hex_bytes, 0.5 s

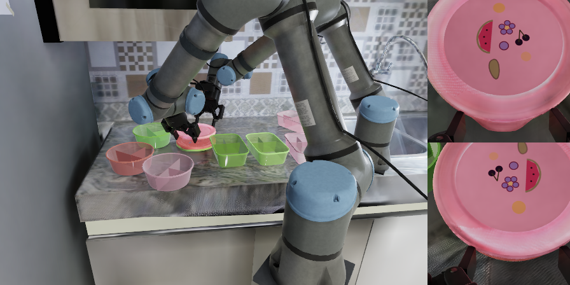R -39 443 1176, -21 85 -48, -91 0 41, 75. L -104 443 1028, 22 86 47, 91 -1 -41, 75. Camera 492, 0 41 91, 100 0 0

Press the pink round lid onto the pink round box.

C3A7C68F17FB82D81326655283649F8048277FE22E
